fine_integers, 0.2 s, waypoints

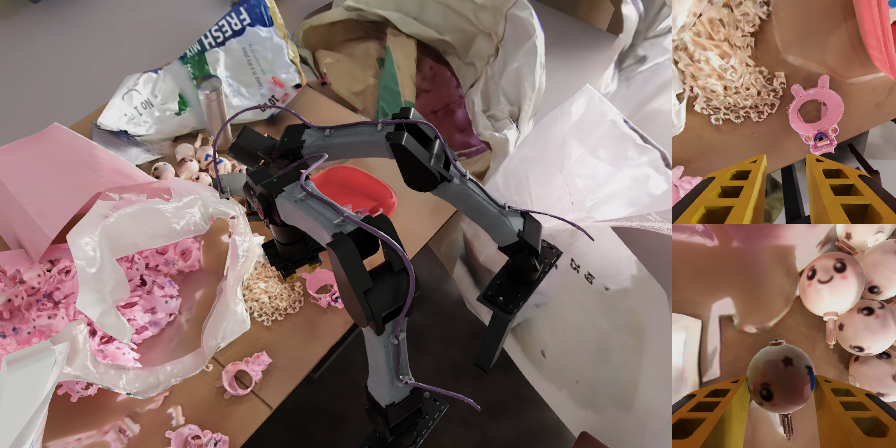R 540 27 46, 43 19 -88, 77 -59 25, 43. L 313 111 111, -3 -10 -99, -42 -90 11, 24. Camera -165 580 1137, 39 -46 -80, -77 -64 0
53960,2749,4616,26628,14080,7471,4255,31297,11052,11060,29619,-6580,-180,2356

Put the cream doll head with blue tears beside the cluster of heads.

55009,3355,3851,26726,13785,8165,0,31250,10377,10854,29268,-6896,-399,2436
